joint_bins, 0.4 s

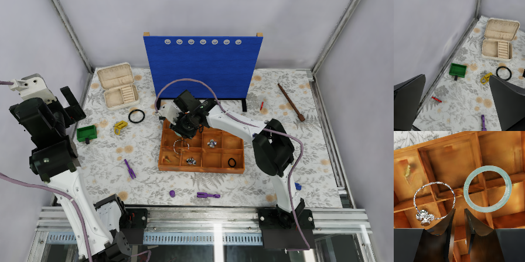R joints 48 121 100 -41 -12 -24, 314 75 92, 16 48 -86, 96 -27 3, 13. L joints 28 49 74 -42 1 0, 235 433 382, 84 46 -29, 47 -88 0, 92. Camera -176 25 981, 50 0 -87, 0 -100 0

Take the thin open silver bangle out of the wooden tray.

128 129 130 127 128 128 34 128 128 128 128 128 128 255
